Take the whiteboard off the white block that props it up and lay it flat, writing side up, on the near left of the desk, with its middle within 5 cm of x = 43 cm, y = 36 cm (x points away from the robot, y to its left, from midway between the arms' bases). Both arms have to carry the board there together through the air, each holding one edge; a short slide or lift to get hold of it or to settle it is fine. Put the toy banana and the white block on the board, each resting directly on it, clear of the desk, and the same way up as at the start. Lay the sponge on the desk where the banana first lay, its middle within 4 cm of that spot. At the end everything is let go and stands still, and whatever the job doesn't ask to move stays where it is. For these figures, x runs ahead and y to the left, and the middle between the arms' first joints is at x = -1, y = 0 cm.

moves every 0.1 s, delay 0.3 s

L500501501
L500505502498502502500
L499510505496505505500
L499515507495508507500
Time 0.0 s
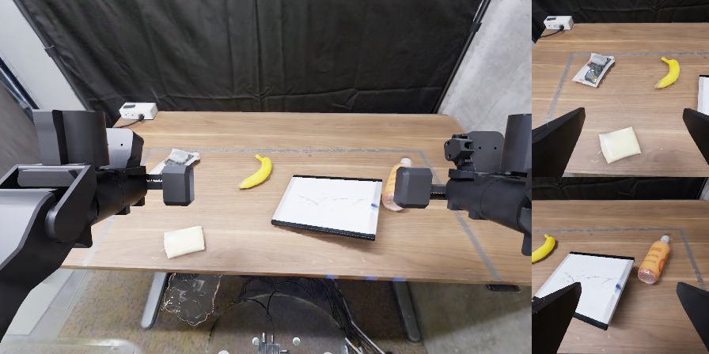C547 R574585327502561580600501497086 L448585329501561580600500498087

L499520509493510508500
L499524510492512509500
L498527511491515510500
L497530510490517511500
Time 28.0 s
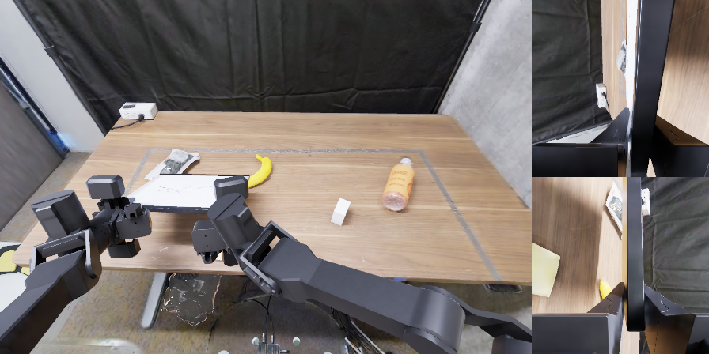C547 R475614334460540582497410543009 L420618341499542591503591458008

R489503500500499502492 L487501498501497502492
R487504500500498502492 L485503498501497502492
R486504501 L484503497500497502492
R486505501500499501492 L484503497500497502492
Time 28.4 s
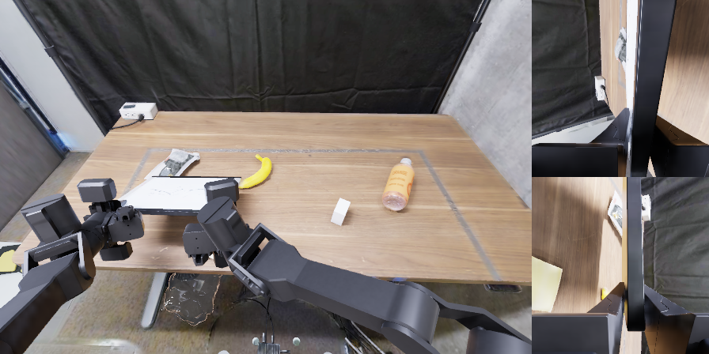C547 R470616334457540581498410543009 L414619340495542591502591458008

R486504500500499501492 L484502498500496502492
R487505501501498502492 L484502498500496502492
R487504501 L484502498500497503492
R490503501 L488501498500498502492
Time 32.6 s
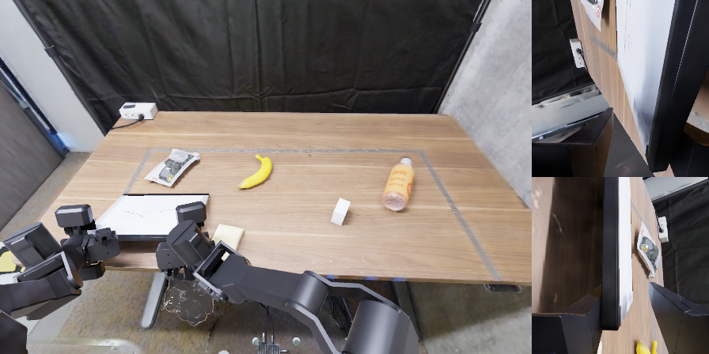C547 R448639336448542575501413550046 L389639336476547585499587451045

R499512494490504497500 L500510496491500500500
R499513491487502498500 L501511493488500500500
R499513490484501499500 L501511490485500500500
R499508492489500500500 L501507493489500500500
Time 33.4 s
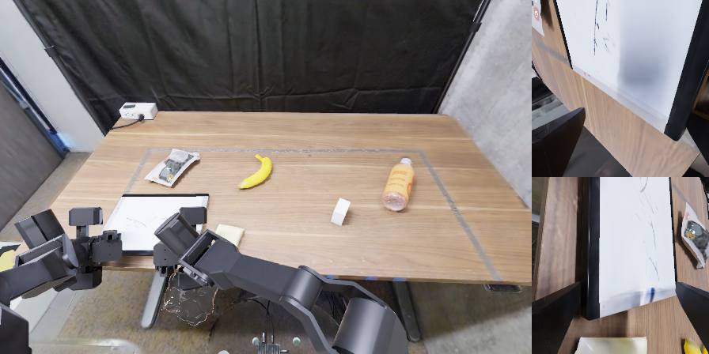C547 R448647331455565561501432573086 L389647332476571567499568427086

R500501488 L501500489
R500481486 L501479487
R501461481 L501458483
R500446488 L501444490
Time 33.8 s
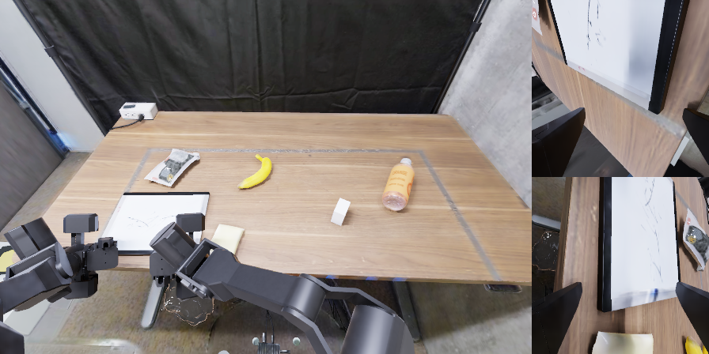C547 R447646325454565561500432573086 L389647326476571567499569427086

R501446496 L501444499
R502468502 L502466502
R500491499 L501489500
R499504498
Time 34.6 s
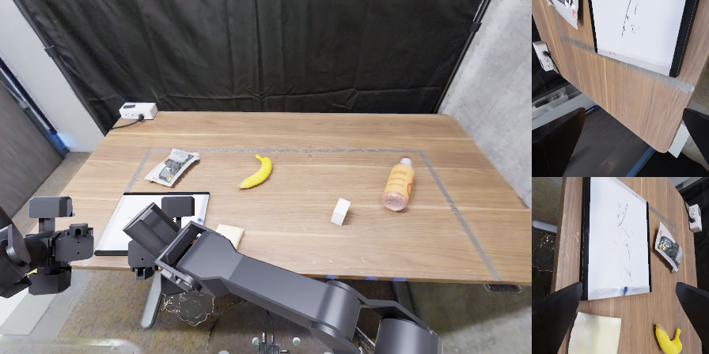C547 R447625321455565561501432573086 L389625322476570567498569427086

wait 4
R504501504499502501500
R516501514498508504500
R532504526496515508500
R549504537495522512500
R565507543494527515500
R578509544494532519500
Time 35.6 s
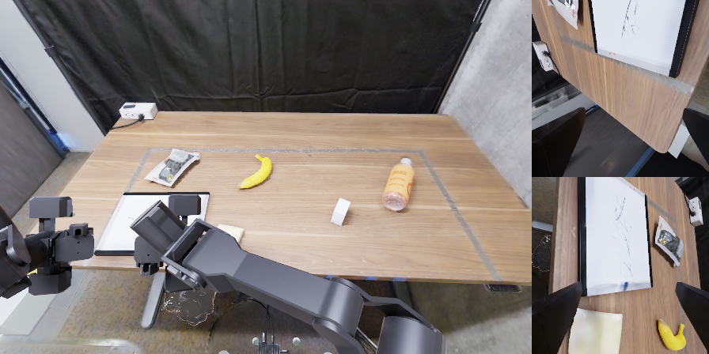C547 R453626326458564564511434574086 L389625322477570567499569427086

R589510541494535522500
R597511534496536523500
R602513525497537524500
R601513514499537524500
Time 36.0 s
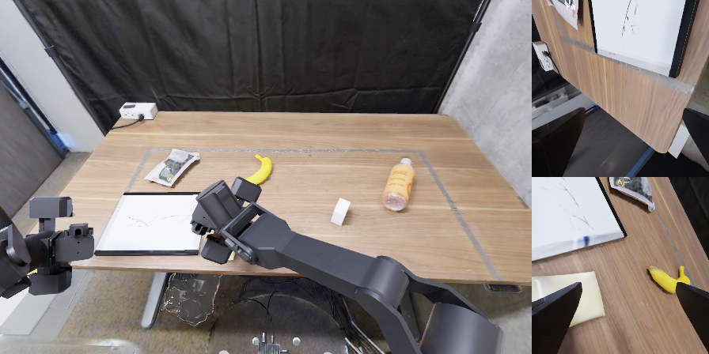C547 R483629343472561574557448564086 L389625322477570567499569427086

R597514504500535524500
R588514495502532522500
R577512490503528520500
R563510487503523516500
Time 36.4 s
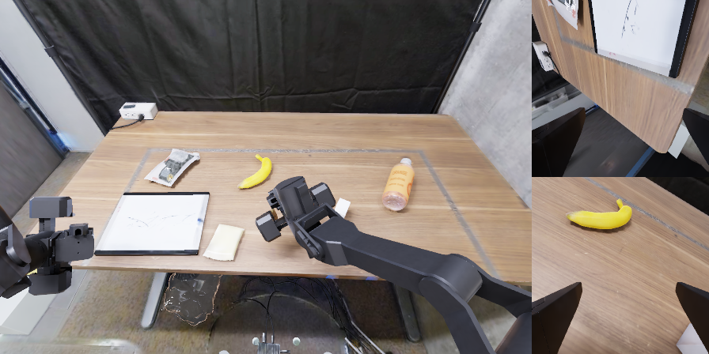C547 R520633350492557582591471530086 L389625322477570567499569427086

R546508487502517512500
R526505491502510507500
R510501497501504503500
R502500500
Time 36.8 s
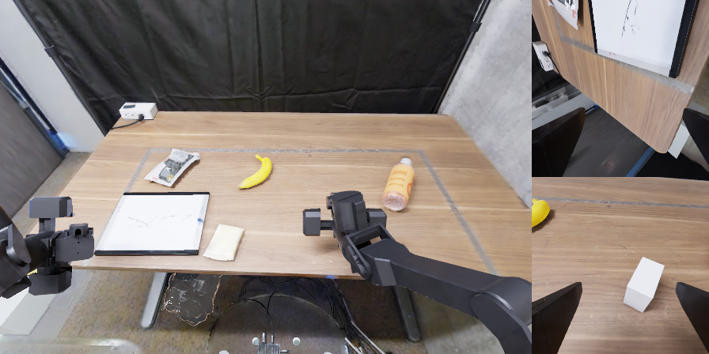C547 R551637345510554584599497490086 L389625322477570567499569427086

hold
hold
hold
hold
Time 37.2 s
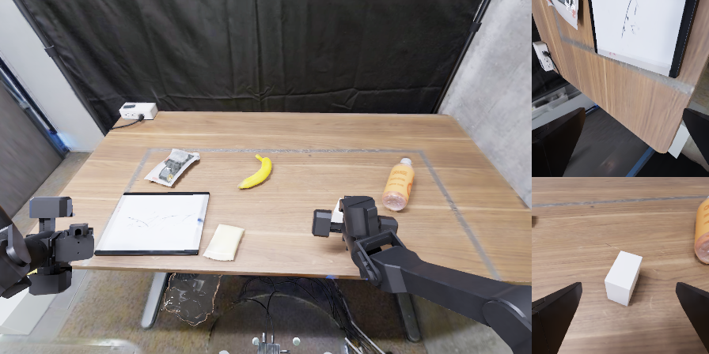C547 R553638344512553584599500486086 L389625322477570567499569427086

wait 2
R500506507
R501521524
R504534536500501500500
R505532531
R502516514
R500503503
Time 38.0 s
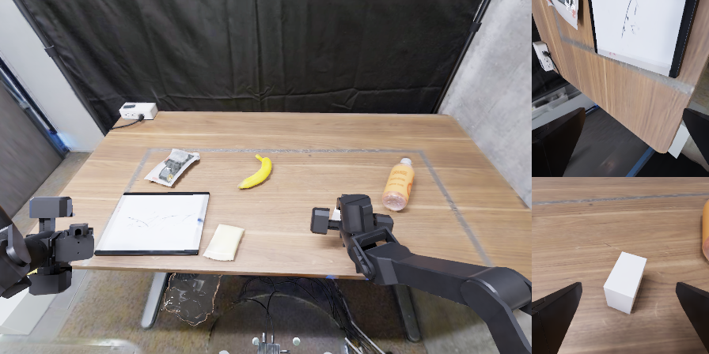C547 R554645352512554584599500486086 L389625322477570567499569427086

hold
hold
hold
hold
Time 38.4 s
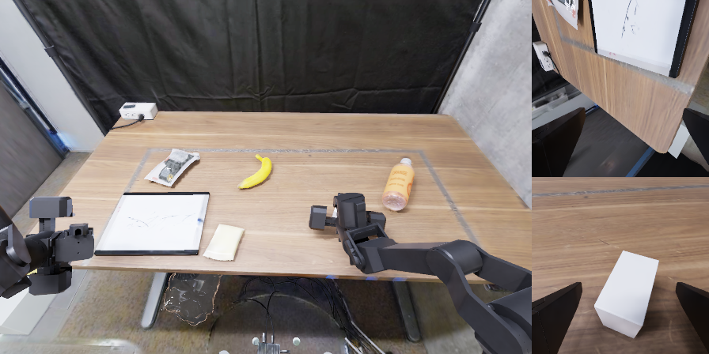C547 R554649356512554584599500486086 L389625322477570567499569427086

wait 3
R500500500500501500460
R500501500500500500460
R501500500500500500460
R500500500500500500460
R500501500500500500469
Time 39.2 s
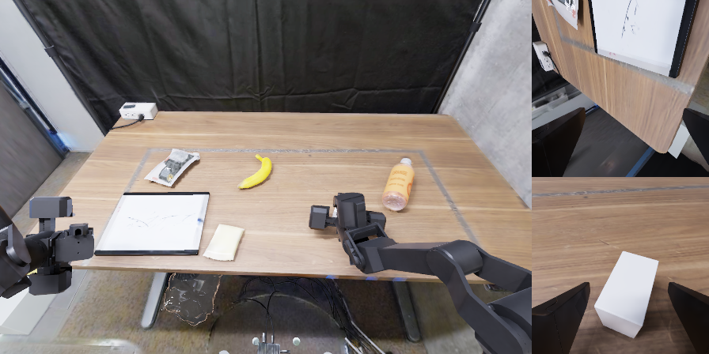C547 R554649356513553584599500485049 L389625322477570567499569427086

R501501500500500500472
R501500500500500500473
R500501499500500500473
R500501500500500500473
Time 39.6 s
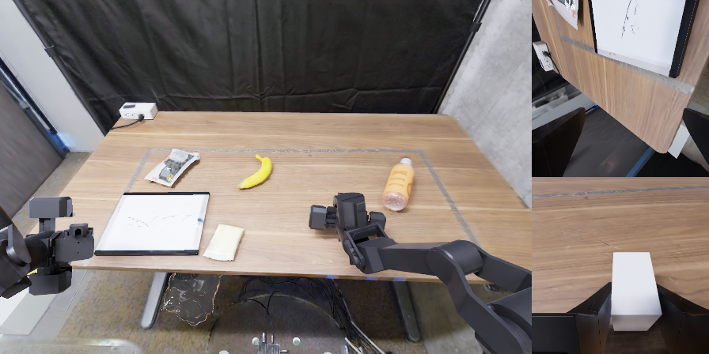C547 R554649356512553584599500485028 L389625322477570567499569427086

R487482500500497500490
R475463500500494500490
R460457500500490500490
R454463500500489500490
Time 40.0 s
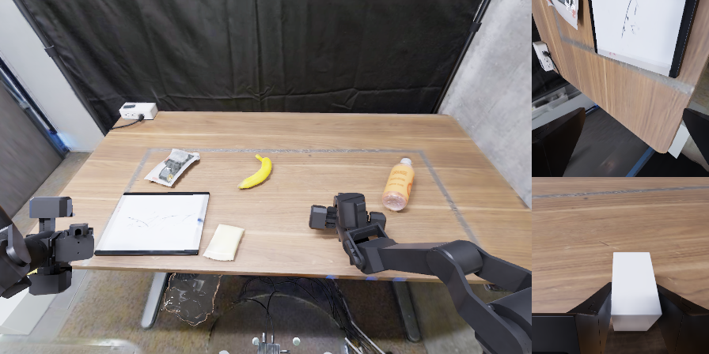C547 R554648356512553584599500486028 L389625322477570567499569427086

R450467500500488500490
R451466501500488500490
R451465500500487500490
R450465500500487500490
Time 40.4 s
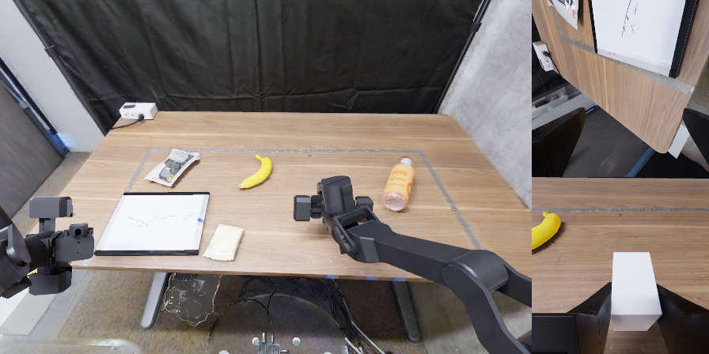C547 R536633356499554584600500501028 L389625322477570567499569427086

R450466500501487500490
R451465500501488501490
R451466499500488500490
R451465500500488500490
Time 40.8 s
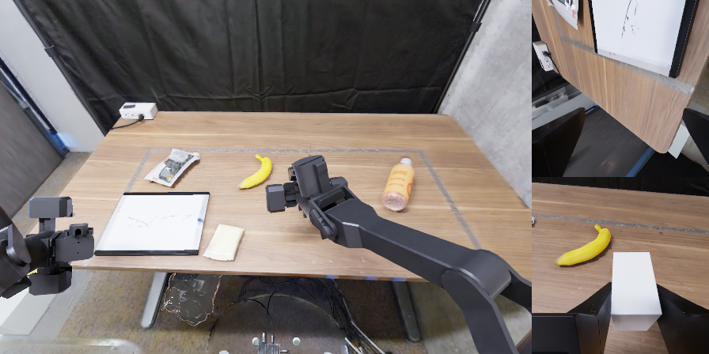C547 R516619357484554582598500519028 L389625322477570567499569427086

R470479500501492500490
R491493500
R501501501
hold
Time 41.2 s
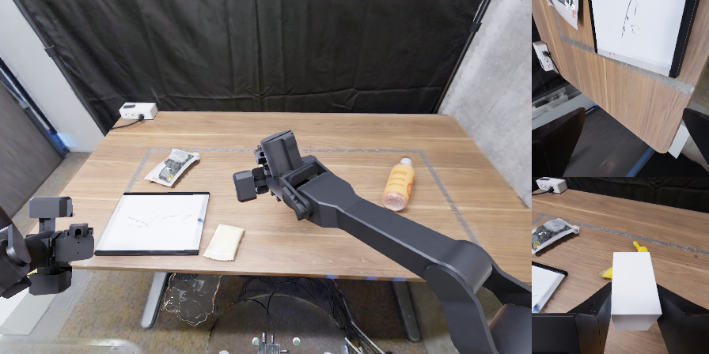C547 R498608356471554579594500534028 L389625322477570567499569427086

R499498500
R499498500
hold
hold
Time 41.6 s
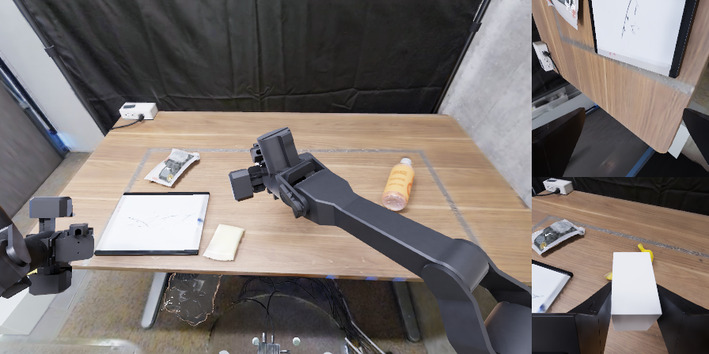C547 R498608357472554579594500533028 L389625322477570567499569427086

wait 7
R495502501
R482508504499496500490
R465516509499492500490
R450524511500488500490
R438532510501485500490
R432539507501484500490
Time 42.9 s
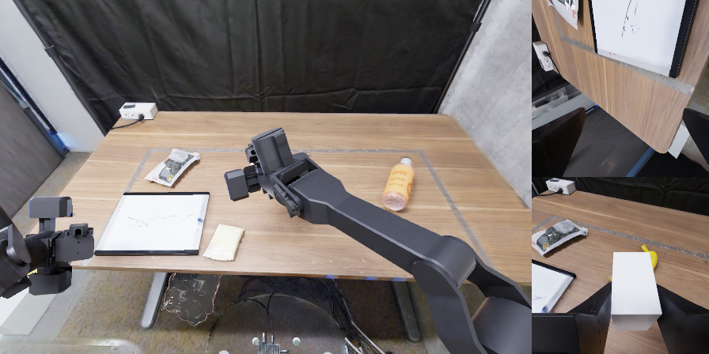C547 R494610358470554578593500536028 L389625322477570567499569427086

R431544502500483501490
R434547497500483500490
R440547493501485500490
R450542491501487500490
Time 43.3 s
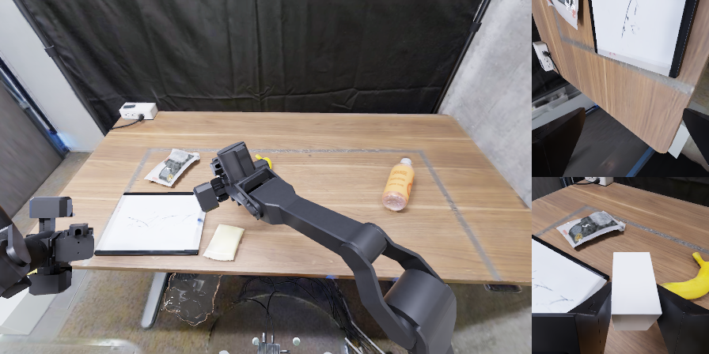C547 R465627361452554569582500557028 L389625322477570567499569427086

R462534490501490501490
R478519493500493501490
R492508498
hold
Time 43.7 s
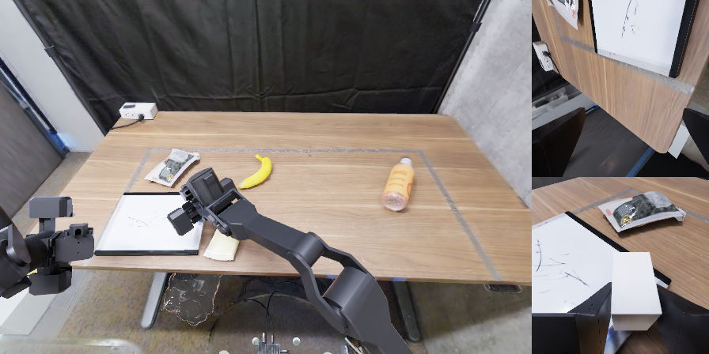C547 R445644357440554559570500572028 L389625322477570567499569427086

hold
hold
hold
hold
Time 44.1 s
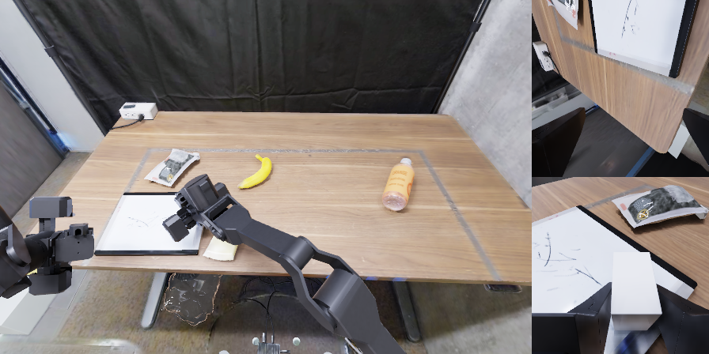C547 R443646357438553558568500573028 L389625322477570567499569427086

R500500500500500500540
R500500500500500500540
R500500500500500500540
R500500500500500500534
R513486488500500500514
R526473476500500500508
R535466472500501500500
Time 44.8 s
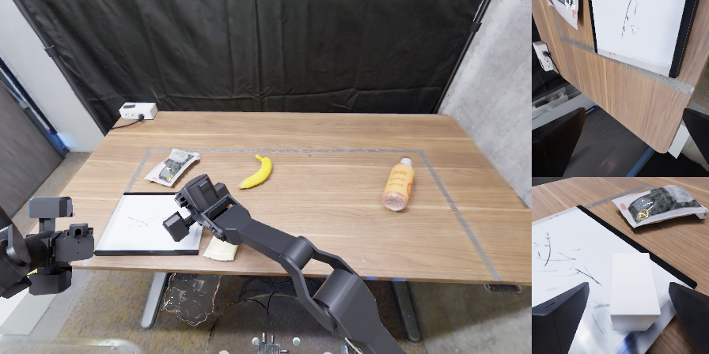C547 R443646357438553558568500573078 L389625322477570567499569427086

R537467475500502499500
R541471480499505499500
R544471483499506499500
R545471484498506499500
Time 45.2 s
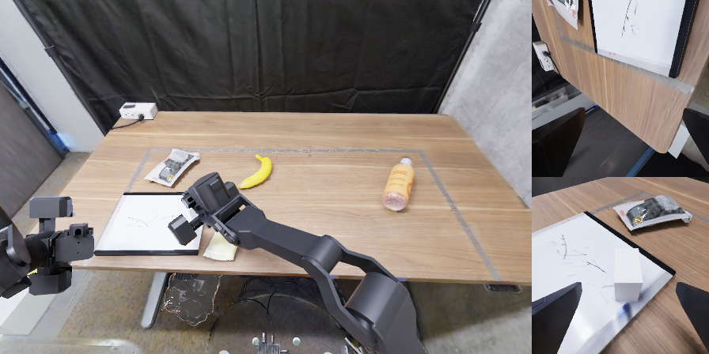C547 R455633347439554558569500573086 L389625322477570567499569427086

R545472484498506498500
R545472484498506498500
R545471484498507499500
R545472484498507499500
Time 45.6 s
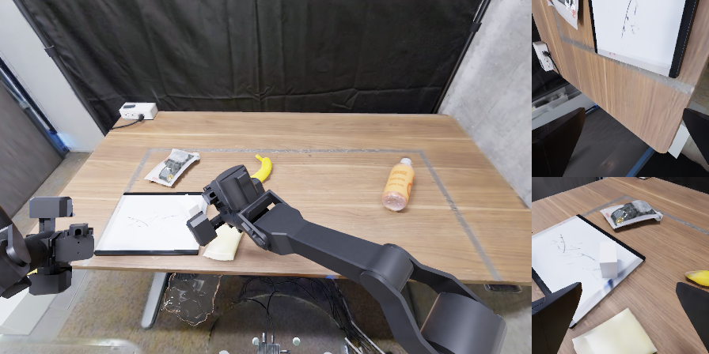C547 R472621341444556562574500567086 L389625322477570567499569427086

R545471484499506499500
R545471484498506499500
R545471485498506499500
R544471484498506498500
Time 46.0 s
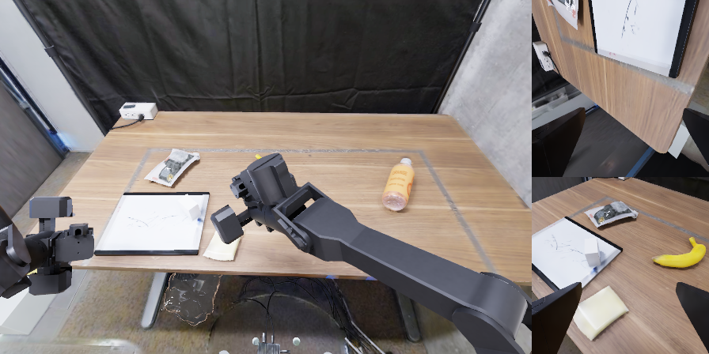C547 R490608335451558566580500560086 L389625322477570567499569427086

R544472484498506499500
R545471484498506499500
R545470484499506499500
R526482490499504499500
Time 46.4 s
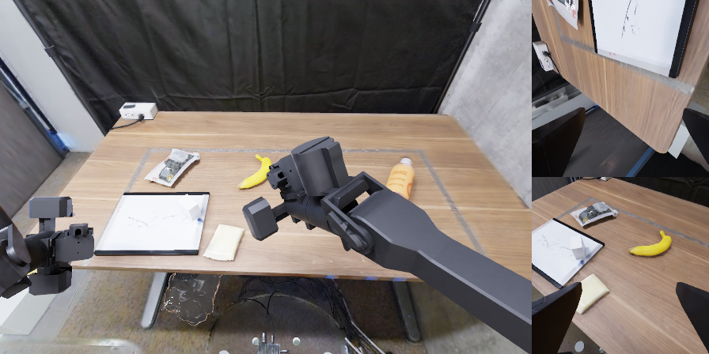C547 R506598329457560568584500554086 L389625322477570567499569427086

R508495496
hold
hold
hold
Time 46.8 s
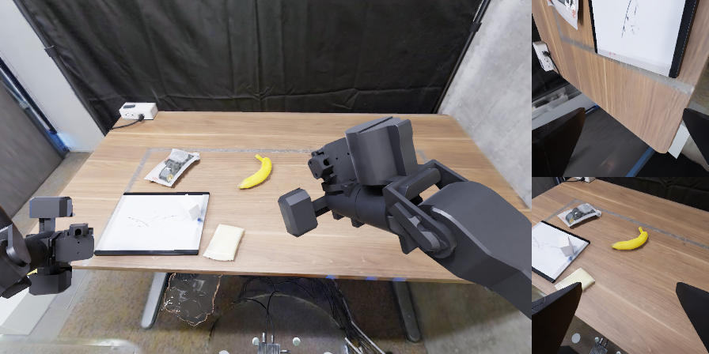C547 R519588325462561569588500548086 L389625322477570567499569427086

L501500502
L502499506501499498500
L504498513502498496500
L506496521502498494500
L509496528503498491500
L512496534503497489500
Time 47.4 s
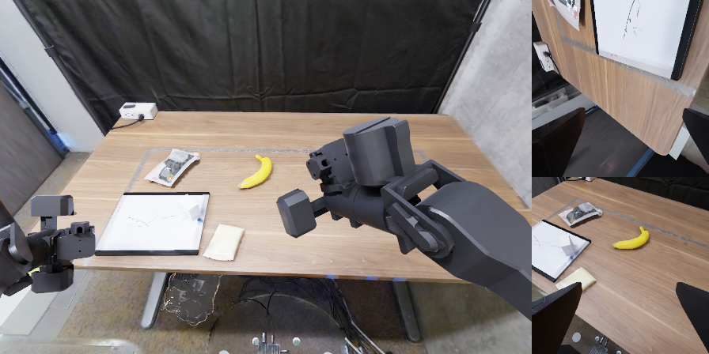C547 R519588324462561569588500548086 L390624324477570567500569428086

L516496538503496488500
L521496543503496486500
L525497547503496485500
L530499550503496483500
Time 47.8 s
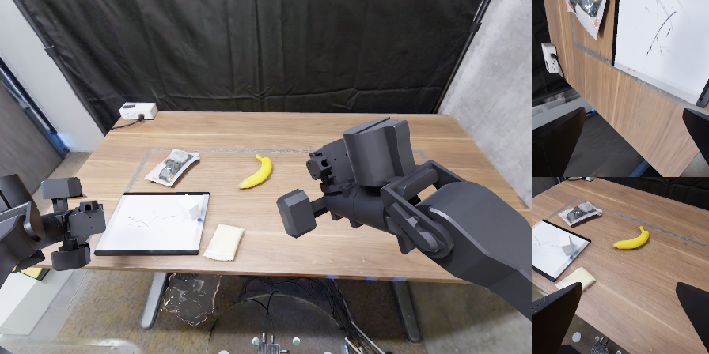C547 R519589324462561569588500548086 L395623338485570570514571431086

L536500552502496482500
L543502552501495481500
L549504552500495481500
L554507550500495481500
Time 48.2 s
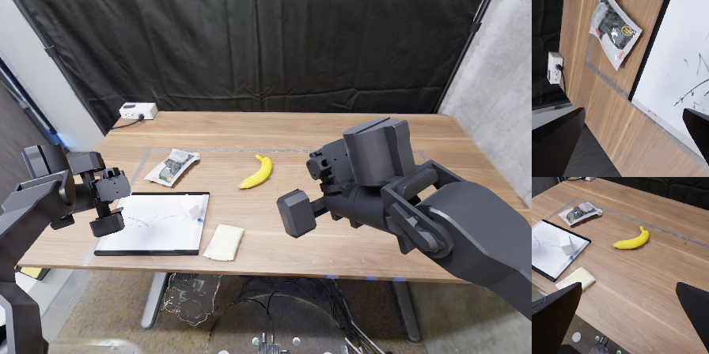C547 R519589324462562569588500548086 L405622355495570571531569435086

L558508547499494480500
L562510543498495480500
L566512539497495481500
L568514534496495481500
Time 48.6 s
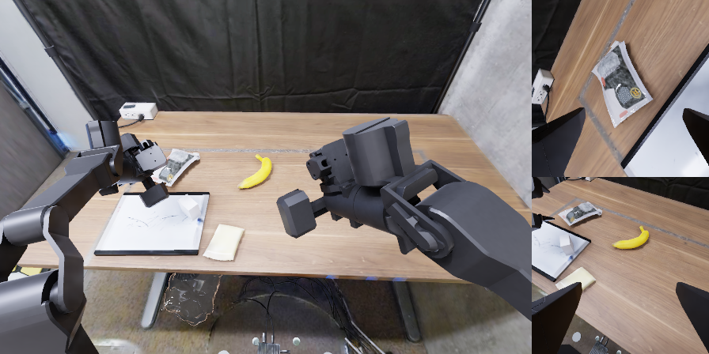C547 R519589324462562569588500548086 L428625377510569571556555438086

L569515529495495482500
L568515523494496483500
L566515518494496485500
L562516513494496486500
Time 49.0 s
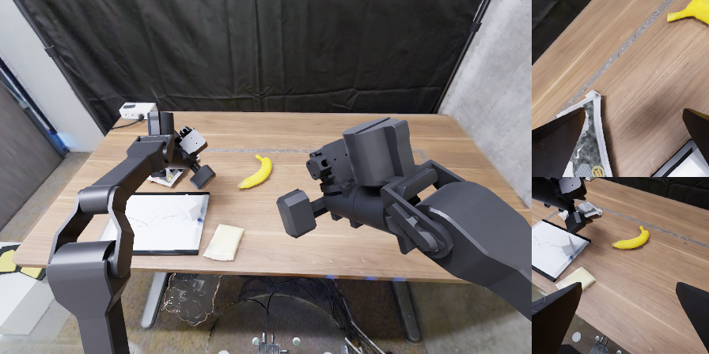C547 R519589324462562569588500548086 L456631391523569569572535441086

L557515509494496487500
L551513506495497489500
L543512503495497491500
L535510501496498493500
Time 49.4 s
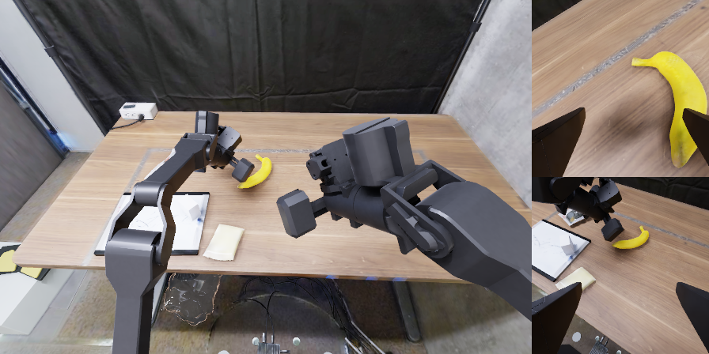C547 R519589324462562569588500548086 L481637397533569564581515443086

L525507500497499495500
L514504500499499497500
L506502500
hold
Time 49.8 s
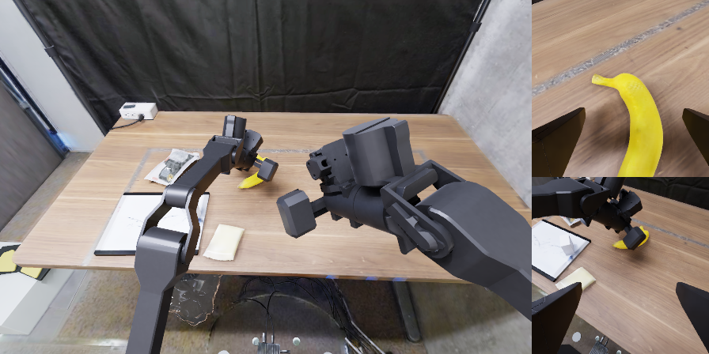C547 R519589324462562569588500548086 L496641397538569562584503445086

hold
hold
hold
L502513503498498500500
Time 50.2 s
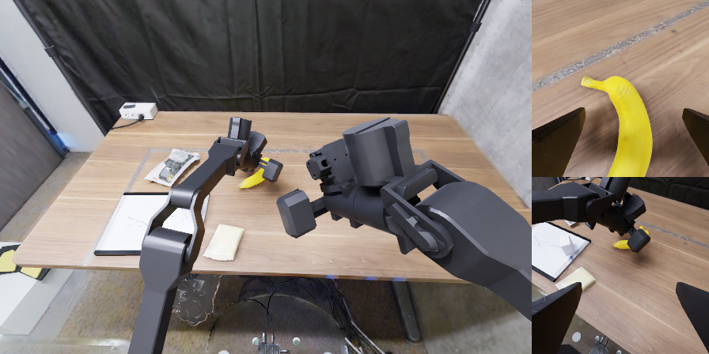C547 R519589324462562569588500548086 L497642397538569562584502445086

L507538508495494501500
L508544509494492501500
L504527504496495501500
L501505502
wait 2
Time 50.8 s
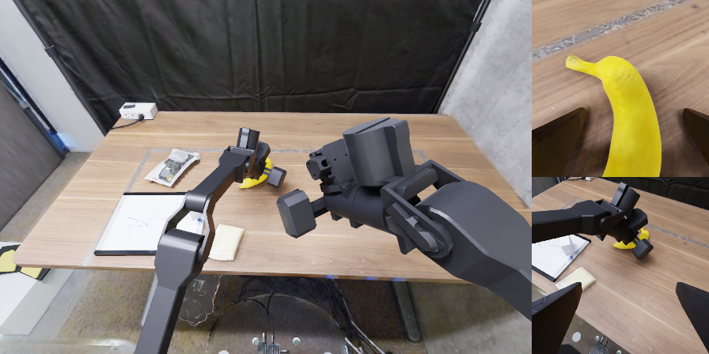C547 R519589324462562569588500548086 L500655399533573560588499452086

hold
hold
L500500500500501500460
L500500500500501500460
L500500500500500500460
